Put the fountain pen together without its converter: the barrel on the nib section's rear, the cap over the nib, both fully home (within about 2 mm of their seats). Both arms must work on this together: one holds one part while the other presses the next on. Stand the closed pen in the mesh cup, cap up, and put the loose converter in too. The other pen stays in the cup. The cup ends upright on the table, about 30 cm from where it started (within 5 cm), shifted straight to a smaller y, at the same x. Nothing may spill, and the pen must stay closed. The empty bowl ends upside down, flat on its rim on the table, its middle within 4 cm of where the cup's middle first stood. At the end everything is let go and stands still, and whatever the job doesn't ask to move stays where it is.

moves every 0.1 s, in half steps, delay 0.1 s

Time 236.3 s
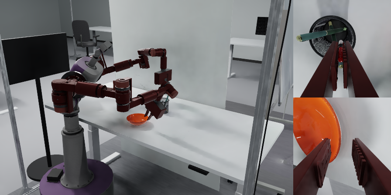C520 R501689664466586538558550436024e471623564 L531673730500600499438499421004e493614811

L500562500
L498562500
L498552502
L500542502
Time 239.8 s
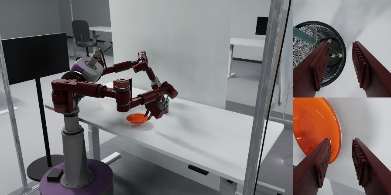C520 R501691664467586538558551436024e471624564 L534682724544590503495506400026e493617812

R480542522 L500538500
R482542520 L500532500
R484538516 L500520500
R489526511 L500508500
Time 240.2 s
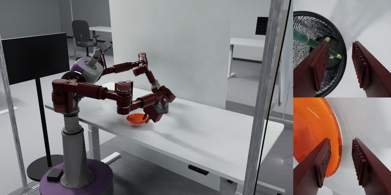C520 R497700669467586538558551436024e472628565 L534689724544590503495506400026e493621813

R493516507 Le502518500
R496508502 Le502516500
hold
hold
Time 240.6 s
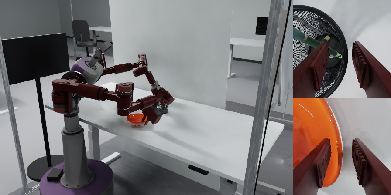C520 R496701669466586538558551436024e472629565 L534689725544590503495506400026e494622813

hold
R500500502500500500476 L500500500500500500474
R500500500500500500476 L500500500500500500474
R500500500500500500492 L500500500500500500490
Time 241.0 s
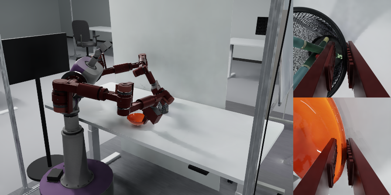C520 R496701670466586538558551436010e472629566 L534689725544590503494506400011e494622813

R500500500500500500492 L500500500500500500490
R500500500500500500492 L500500500500500500490
hold
hold
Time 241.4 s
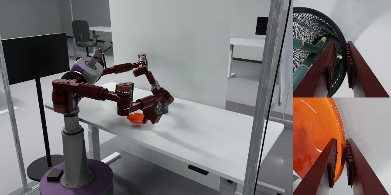C520 R496701670466586538558551437009e472629566 L534689725544590503494506400011e494622813

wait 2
L500494500
L500486500
L506474495
L511464491500504500491
L541476467500516500491
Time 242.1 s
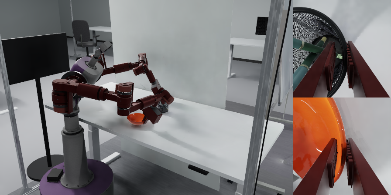C520 R496701670466586538558551437009e472629566 L534685724543590502493506400011e494621811

L571492446500524500491
L578498437500524500491
L580500435500526500491e513512450
L579500433500528500491e511514449
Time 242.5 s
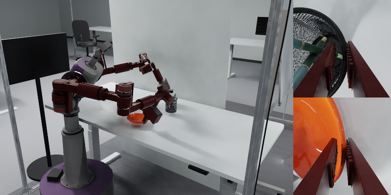C520 R496701670466586538558551437009e472629566 L553683709543590493471507405010e496620801

L580502435498526500491
L577500433498526500491
L580500435500526500491
L579500433500526500491
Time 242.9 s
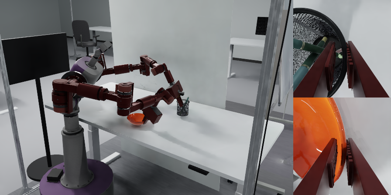C520 R496701670466586538558551437009e472629566 L571682695541590483451506413010e497622787

L579500433500526500491
L572504436500524500491
L564506441498522500491
L536514464498512500491
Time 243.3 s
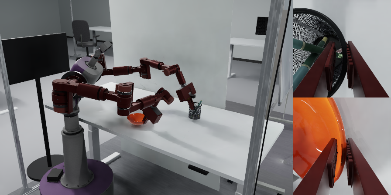C520 R496701670466586538558551437009e472629566 L585683684538590477437507423010e497624772

L511522487
L502524496
L500524500
L500518500
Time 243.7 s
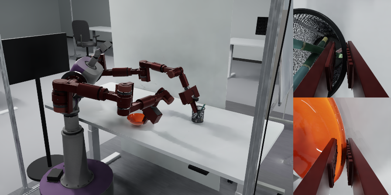C520 R496701670466586538558551437009e472629566 L587688681538589475436506423010e496627766

L500510500
L500504500
hold
L500502502500502502522
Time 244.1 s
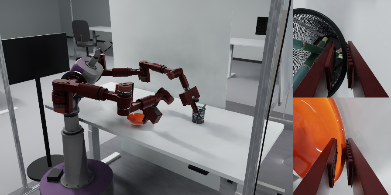C520 R496701670466586538558551437009e472629566 L587688681538589475436506423010e496627766

L500502500500502502522
L500502500500500500508
hold
hold
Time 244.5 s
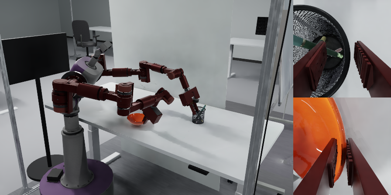C520 R496701670466586538558551437009e472629566 L587689681537589475436505423031e496628766

hold
hold
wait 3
R500488500 L498488498
R500476500 L498476496
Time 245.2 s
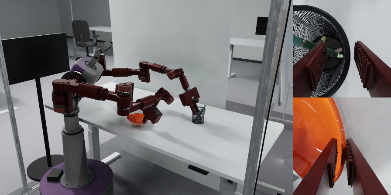C520 R496701670466586538558551436009e472628566 L587689682537590475436506424031e496626766

R507452507501496494492 L496448498
R514432515500494486493 L492426499
R534434539502484464493 L492406519
R553442559502476445493 L492398537
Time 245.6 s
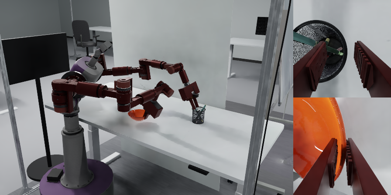C520 R502688675481591536572538442009e472619569 L585672684537590476436506424031e496619772

R557442566502474441493 L470422562
R559442566502472439493 L446448580500502502500
R557446566501472438493 L432466594500504504500
R555448566504472439493 L424476601500504502500
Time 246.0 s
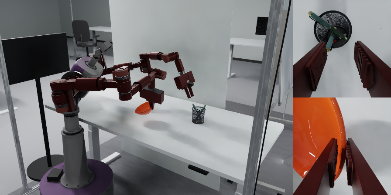C520 R513677688512592537590505457009e473610574 L575661699535590475434505425031e496614789

R551454565502472441493 L423478603500504502500
R547458565502474439493 L421480603500504504500
R543466566502474441493 L421480603498504504500
R539474564502474443493 L422480601498504502500
